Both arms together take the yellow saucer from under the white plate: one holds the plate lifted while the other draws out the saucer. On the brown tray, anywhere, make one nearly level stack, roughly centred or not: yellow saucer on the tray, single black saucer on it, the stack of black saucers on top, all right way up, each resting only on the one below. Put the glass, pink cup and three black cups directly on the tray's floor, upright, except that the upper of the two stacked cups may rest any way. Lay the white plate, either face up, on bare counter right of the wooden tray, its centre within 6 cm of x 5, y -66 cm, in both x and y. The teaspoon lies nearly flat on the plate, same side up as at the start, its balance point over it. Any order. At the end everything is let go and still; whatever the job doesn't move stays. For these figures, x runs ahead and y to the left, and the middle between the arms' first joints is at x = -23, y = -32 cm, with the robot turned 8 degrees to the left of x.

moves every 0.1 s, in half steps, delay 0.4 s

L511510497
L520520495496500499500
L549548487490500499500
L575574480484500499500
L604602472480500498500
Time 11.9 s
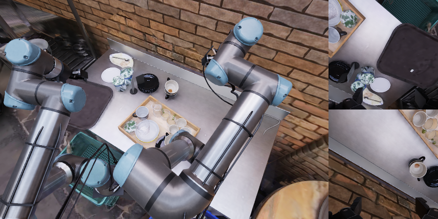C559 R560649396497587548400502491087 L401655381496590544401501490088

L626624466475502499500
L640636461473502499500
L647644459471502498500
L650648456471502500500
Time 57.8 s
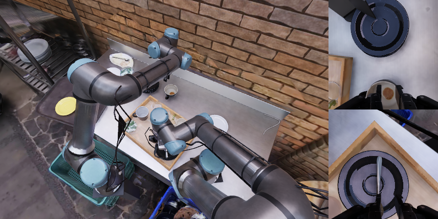C559 R498737334501600500400501491027 L506726439490599486554517583027

R502504499 L511510499
L505506497
L502504499
hold
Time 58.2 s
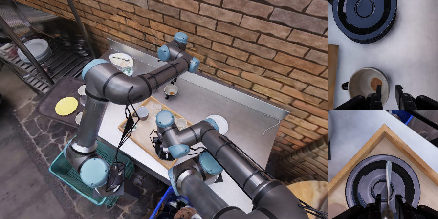C559 R502739333500600500400500493027 L516733440490598485554518582027

hold
hold
hold
hold
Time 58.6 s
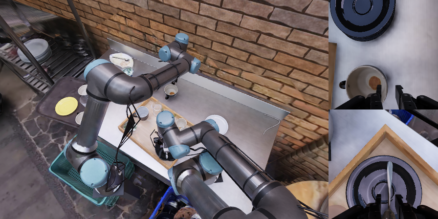C559 R503740333501600500400501493027 L517734440489598484554519582027

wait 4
R499512498 L499506496
R499524498 L500514494
R497536497 L499524489
R497544495 L501530490
R499542496 L501536490
R499540496 L501538490
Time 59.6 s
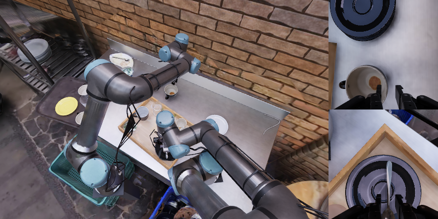C559 R502740333500600500400500493027 L517734440489598484553519582027

R501528496 L498538491
R501520496 L498536491
R501512496500498500474 L500530494
R501506498500498500474 L499522496
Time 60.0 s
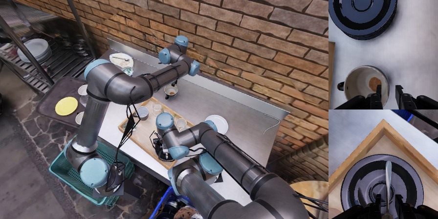C559 R502745333500600500400500493027 L516738439489598484554519582027

R501504498500500500474 L501514496500500500474
L501508498500500500474
R502490499498500499483 L502504499500500500474
R502478499498500499493
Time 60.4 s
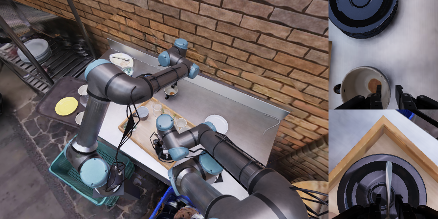C559 R502746333500600500400500493027 L516741438490598485554519582027

R507456504498500499493 L501490498500500500483
R510438515500500500493 L500480500498500499492
R513434518 L496460499498500499492
R515436521 L494440500500500500493
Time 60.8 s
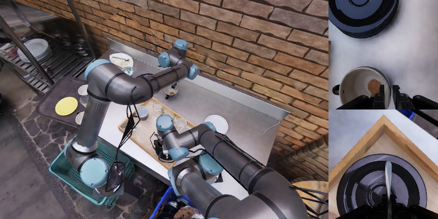C559 R502747332500600500400500493008 L516742438490598485554519582013

R511452518 L486414504
R509468513 L480396505
R506480508 L480400505
R503488505 L482412505
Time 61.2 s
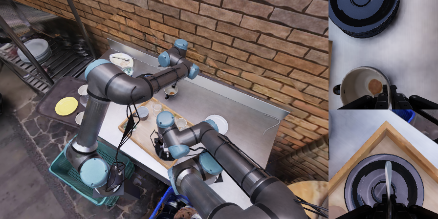C559 R503741333501600500400501493007 L516741437489598484554519582008

R501492502 L486436504
R501496502 L491458504
R499496502 L495476503
L497486503
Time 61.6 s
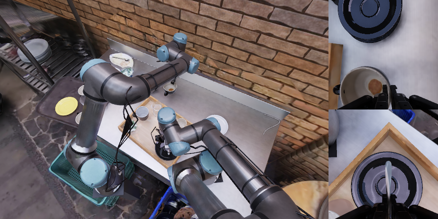C559 R504737335501600500400501493007 L514730438489598484553519582008

L499492502
L501496502
hold
hold
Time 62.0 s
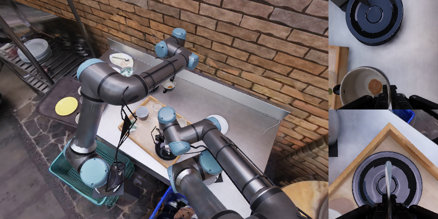C559 R504736335501600500400501493007 L512724438489598484554519582008

hold
L501504498
L501504498
L501504498
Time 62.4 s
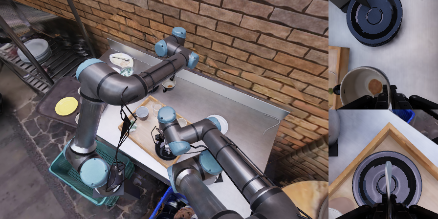C559 R504736335501600500400501493007 L512723438490598485554519582008

L501504498
L501504498
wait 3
R510492507 L487490501
R520480516 L477480502500502500493
R548456541 L443450504500506500493
R575434563500498500493 L410418507500510500493
R614436587 L372396511500514500493
R645444604500496500493 L344386513500518500493
R673462606 L316396516500522500493
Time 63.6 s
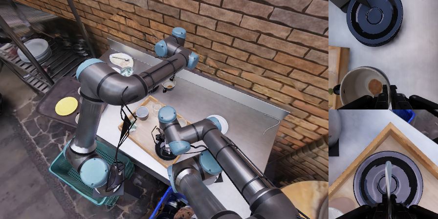C559 R505735336501600500400501493007 L512724438489598484554519582008

R691476601502496501493 L299408517500524500493
R706486587 L285428517500526500493
R717492571502496501493 L279444517500526500493
R721508556 L273460515500526500493
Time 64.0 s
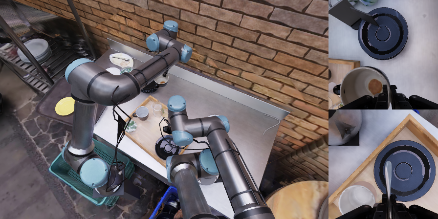C559 R517728346501600499400501492007 L498713439488598485558519579008

R725524544500496500493 L271472515500526500493
R717544536 L268482516500526500493
R706562528500496500493 L268488516501528498493
R661586520 L268492516502528499493
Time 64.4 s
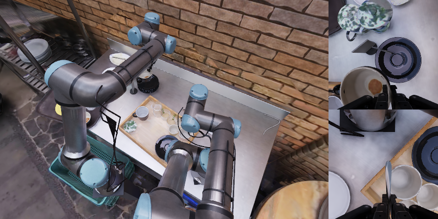C559 R541726357500600500400500490007 L474704442487598486566519573008

R618604511 L268496516502528499493
R572600504 L270500517502528501493
R539590501 L270506517502526501493
R519572499 L270514517500526500493
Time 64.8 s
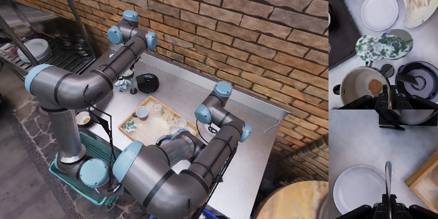C559 R567731362500600500401500489007 L446702444486598487573520565008

R508556500 L270520517500526500493
R504538501 L271532515500526500493
R502522501 L273544515500526500493
R502512501500500500517 L277558515500526500493
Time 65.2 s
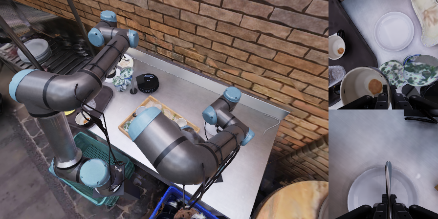C559 R578742363500600500401500488007 L419703446484598489581519556008

R500504500500500500517 L279568515500526500493
R500502500500500500517 L283578514500526500493
R500500500500500500517 L285586515500526500493
R500500500500500500512 L296592516502524501493
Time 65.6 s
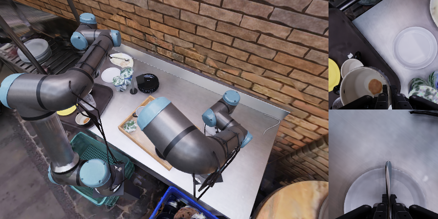C559 R579748363500600500401500488007 L391706448484598491586519547008

L306600515502522501493
L349610512502518501493
L390620508502512501493
L432606505499508502493
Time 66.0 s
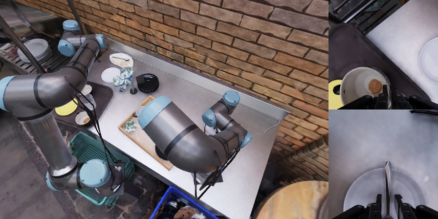C559 R579748363500600500401500488024 L366716450483598492591519538008

L462592502
L479572500
L490556499
L494538500
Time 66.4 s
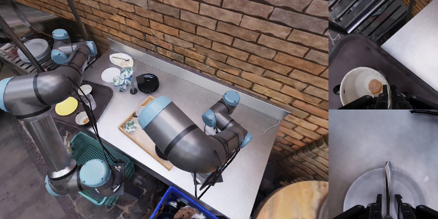C559 R579748363500600500401500488024 L346729452482598494593519531008

L496522501
L496512499500500500519
L496504499500500500519
L496500499500500500519
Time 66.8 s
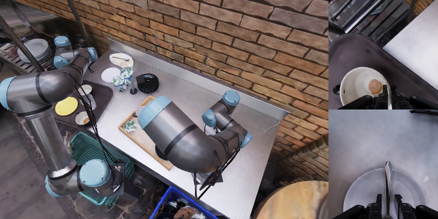C559 R579748363500600500401500488024 L343739452482598494594519529008

L498500499502500501519
L498500499502500501516
hold
hold
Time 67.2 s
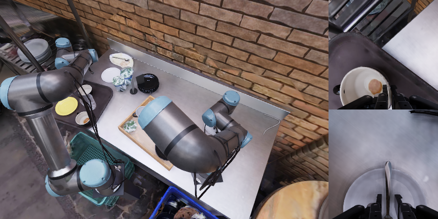C559 R579748363500600500401500488024 L343741452482598494594519529010

L499496502
L499494502
L499496502
hold
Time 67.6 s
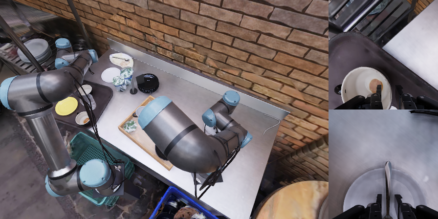C559 R579748363500600500401500488024 L343741452482598494594519529027

hold
hold
R500484500 L504484501
R500468500 L506468502
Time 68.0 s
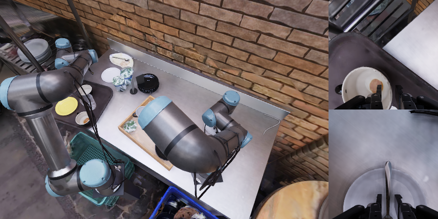C559 R579748363500600500401500488024 L343741452481598495594519529027

R502436501 L514438502
R502410501 L520412504
R533400493500490500500 L547408482502504494500
R563398483500480500500 L571412462503508488500
R613406470500466500500 L609428427504516480500
R651412460500456500500 L640446397505520474500
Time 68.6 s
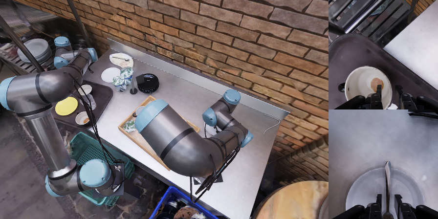C559 R579743363500600500401500488024 L343736452481598495594519529027

R682420453500448500500 L661460376505524468500
R699424447500444500500 L675466363506526466500
R707426446500440500500 L681474357506528464500
R712428443500440500500 L684478353506528464500
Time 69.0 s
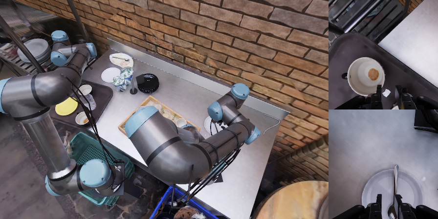C559 R586733362501600500402500481024 L351726448485599496595515527027

R714428443500438500500 L685482351504528464500
R714428443500438500500 L687486350504528464500
R716430444499438502500 L687490350502528463500
R716430444499438502500 L688492348500528463500
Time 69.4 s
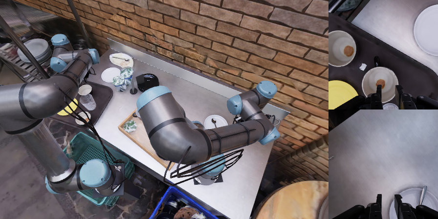C559 R609723356501600500409501459024 L371721433498600500599502517027

R707434446499442502500 L688496348498528462500
R699436447500444500500 L686498348498528462500
R662448457500454500500 L686504348498528462500
R629460464500464500500 L686508348497528462500
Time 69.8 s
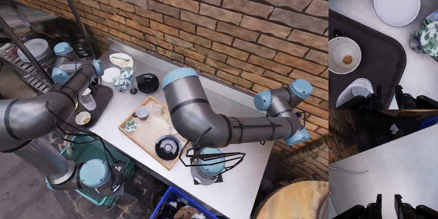C559 R638713349500600500424500434024 L396719413515599501599485503027

R584474476500476500500 L686514348496528463500
R550484485500486500500 L683518349494528463500
R525492493500492500500 L683526349492528462500
R511496497 L681534348492528464500
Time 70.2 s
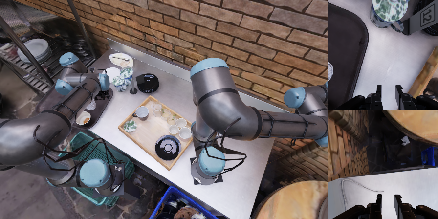C559 R658706344500600500439500421024 L416718397529596498596471494027

R504500499 L679544348492528464500
L679552350489528466500
L676560351489528466500
L674566351487528465500
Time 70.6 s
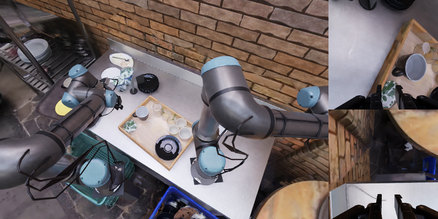C559 R666704342501600500445500416024 L438720380543590492588457483027

L666568357487526467500
L657568360486524469500
L628556383488520476500
L598544406491516481500
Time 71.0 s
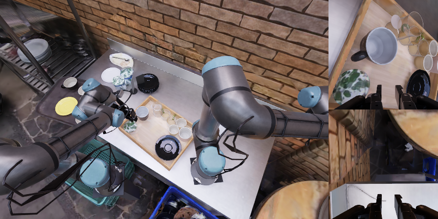C559 R666704342500600500446500416024 L460726362554582484579443475027

L563530435493512488500
L537518459496508493500
L519512476497504497500
L508506486
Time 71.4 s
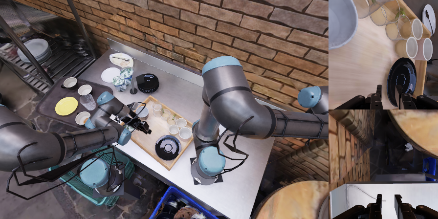C559 R666704342500600500446500416024 L479733347562574474568433471027

L502504492
L500504494
L499502496
hold
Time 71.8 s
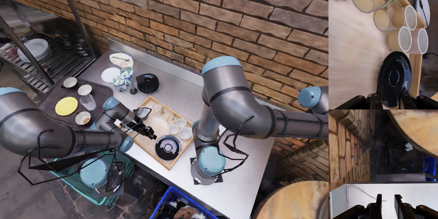C559 R666704342500600500446500416024 L485736341564571471564429469027

hold
hold
hold
hold
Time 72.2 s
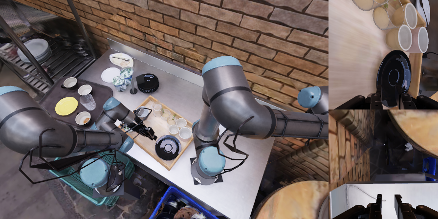C559 R666704342500600500446500416024 L486736340564571470564429470027

L504512499
L507522498
L514536494
L517548490
L522548490
L522546490
L522538490
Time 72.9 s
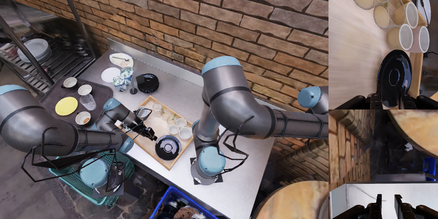C559 R666704342500600500446500416024 L486737340564571470564429470027

L520532489
L515522492
L509514496
L504508499500500500474
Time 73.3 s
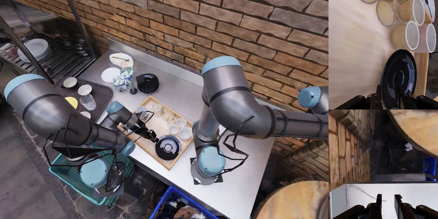C559 R666704342500600500446500416024 L488743339564571470564429470027

L502504501500500500474
L500502500500500500474
hold
L496486501496500493483
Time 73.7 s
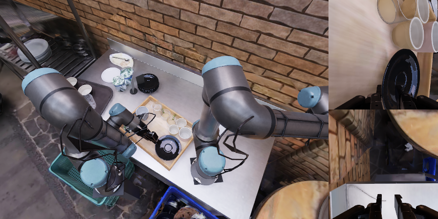C559 R666704342500600500446500416024 L490746338564571470564429470027

L491472502494500486495
L480444503486500471495
L474420503481500457495
L472412504480500455496
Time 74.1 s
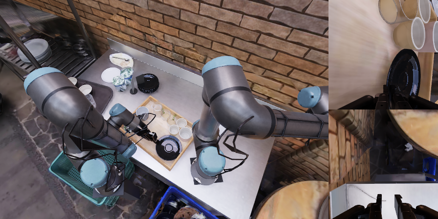C559 R666704342500600500446500416024 L490746338564571470564429470006

L474410505480500453497
L480432505485498465497
L488454505490498476497
L493472504496498486497
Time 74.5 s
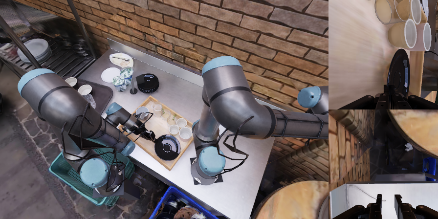C559 R666704342500600500446500416024 L488741338570562466557422474004

L497484503498500493497
L499492502
L499494502
hold
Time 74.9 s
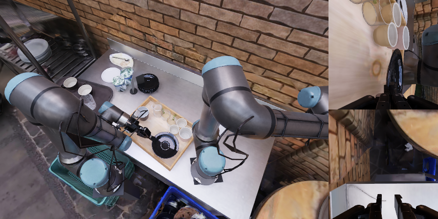C559 R666704342500600500446500416024 L486733338579548462544412480003

hold
hold
hold
hold
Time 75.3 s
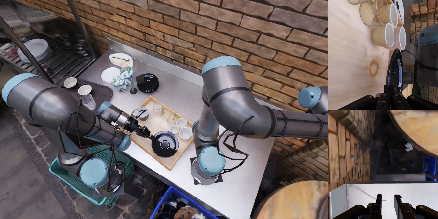C559 R666704342500600500446500416024 L485731338580546462542411481003

hold
L487496509500494500497
L474490517500490500497
L438474540500478500497
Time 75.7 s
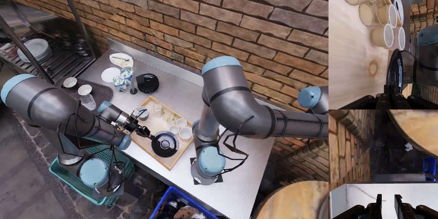C559 R666704342500600500446500416024 L485731338580546462541411480003

L406458560500466500497
L372442584500454500497
L348430600500446500497
L330426607500440500497
L318426610500438500497
L305440604500436500497
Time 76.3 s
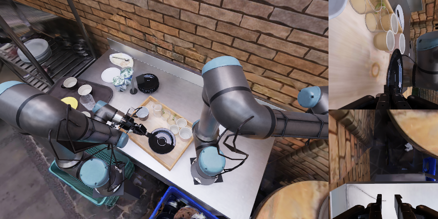C559 R666704342500600500446500416024 L479728343583546469543411484003

L296452599500436500497
L286470590500438500497
L282482583500438500497
L278490575500440500497
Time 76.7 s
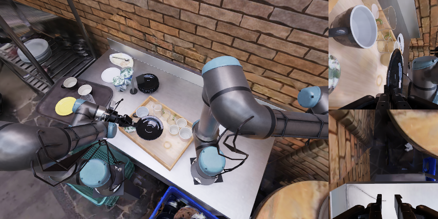C559 R666704342500600500446500416024 L457719358588546492546411496003

L276496570500442500497
L273500565500444500497
L270500562500444500497
L269502558500446500497
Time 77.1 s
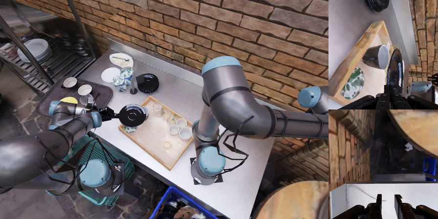C559 R666704342500600500446500416024 L432715369587546516546411508003

L267502555500446500497
L267502551500448500497
L268502547498448499497
L266502545500448500497
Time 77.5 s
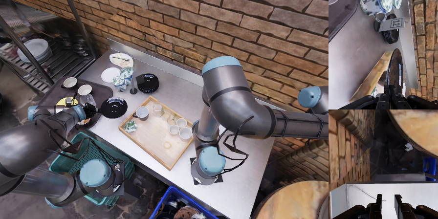C559 R666704342500600500446500416024 L408715376582546533543411517003

L266502540501450498497
L265506536501450498497
L265510534501452498497
L275536529500454500497
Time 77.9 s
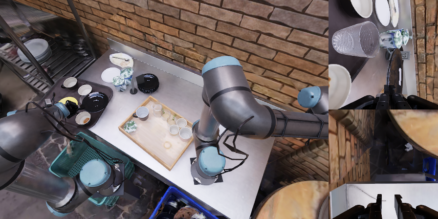C559 R666704342500600500446500416024 L381715383573546550538411526003

L285560525500456500497
L324594518498464499497
L359618511498472501497
L407628506495482503497
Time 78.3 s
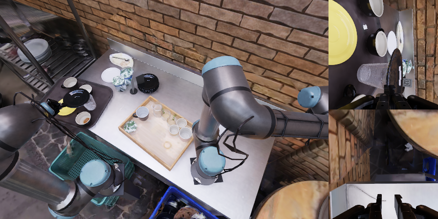C559 R666704342500600500446500416024 L352715388561546565532411533003

L443628502493490504497
L471608500493494504497
L485586500495496503497
L494564498
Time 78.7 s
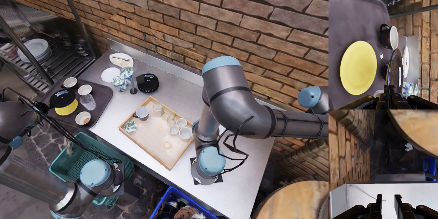C559 R666704342500600500446500416024 L330725391550547573527412538003

L498548499
L501534498
L501522498
L501514498495500503521
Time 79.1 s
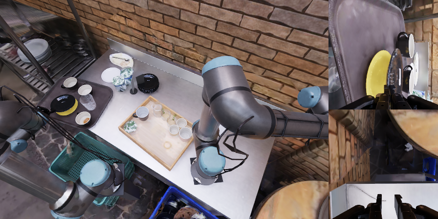C559 R666704342500600500446500416024 L325738391547549574527413541003

L502510499491500504521
L502508499485500508521
L502504499480500511521
L502504499480500511515
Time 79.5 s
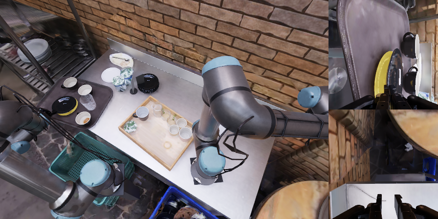C559 R666704342500600500446500416024 L325742391546550574527413542003

L502504499480500511500
L502502499485500508500
L502502499490500505500
hold
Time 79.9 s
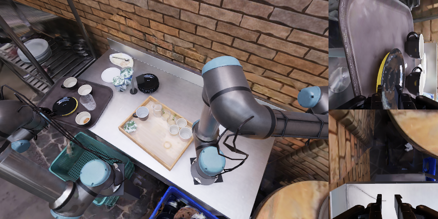C559 R666704342500600500446500416024 L325743391544555571530416546024

hold
hold
hold
hold
